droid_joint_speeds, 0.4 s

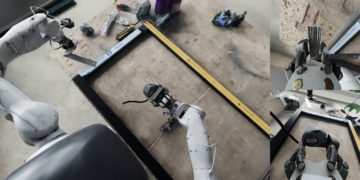R joints -13 -62 9 -80 -36 -46 5, 427 108 183, -10 95 -30, 98 15 16, 69. L joints 22 12 -12 -85 -13 8 -60, 289 657 112, 19 9 -98, 46 -89 0, 38. Camera 207 -10 945, 21 22 -95, 73 -68 0

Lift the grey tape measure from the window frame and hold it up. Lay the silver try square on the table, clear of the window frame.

[-0.11, -0.41, -0.01, 0.48, -0.48, -0.01, -0.83, 0.76, 0.05, -0.10, 0.10, 0.53, -0.07, -0.29, 0.03, 1.00]
